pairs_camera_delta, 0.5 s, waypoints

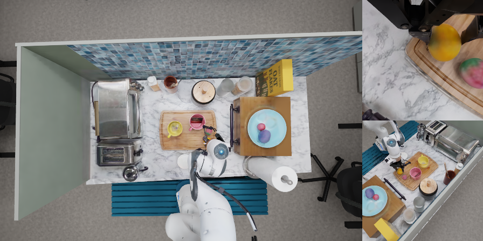R 188 160 997, 3 6 100, -59 -80 6, 54. Camera 1061, -2 -4 -100

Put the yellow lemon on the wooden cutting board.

position x=-3 y=+1 z=+3 rotation rx=+1.2 ry=-0.9 rz=-0.3 grip=+18
